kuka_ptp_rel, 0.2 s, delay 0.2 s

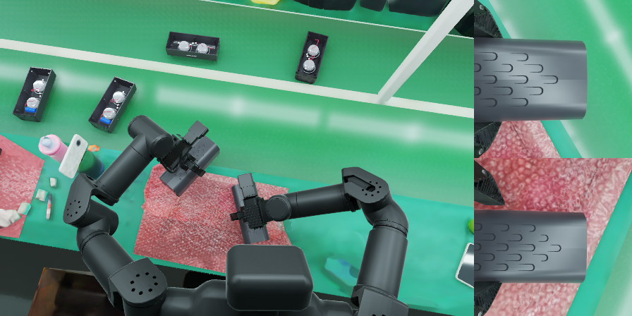R joints -83 -19 121 -109 -143 3 -60, 318 16 30, 16 6 -99, 32 -95 -1, 92. L joints -55 46 -51 -94 84 88 20, 460 244 103, 17 -13 -98, -56 -83 1, 93. Camera 61 56 1315, 34 2 -94, 10 -99 1

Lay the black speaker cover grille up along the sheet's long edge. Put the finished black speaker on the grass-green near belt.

R: PTP_REL {A1 -0.98, A2 1.83, A3 -0.84, A4 4.48, A5 3.73, A6 9.67, A7 4.43}
R: GRIP(79.8)
L: PTP_REL {A1 -6.76, A2 -0.67, A3 -11.50, A4 1.18, A5 -11.28, A6 -7.66, A7 -15.29}
L: GRIP(79.6)
